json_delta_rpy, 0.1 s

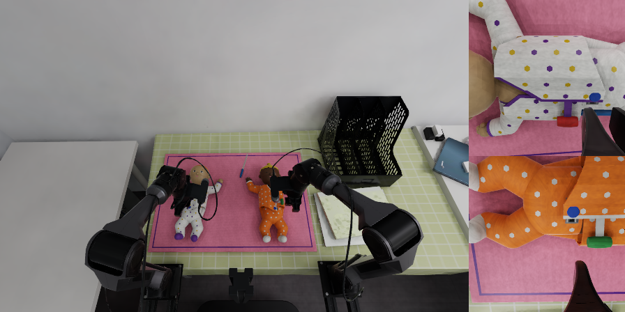R 249 -143 109, 2 10 -99, 100 -3 1, 37. L 244 224 105, 3 0 -100, -99 15 -3, 15. Camera -85 37 934, 53 1 -85, -2 -100 -2

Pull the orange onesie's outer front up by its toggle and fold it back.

{"left": {"position": {"x": 0.0, "y": 0.3, "z": 1.5}, "grip": 0.22}}
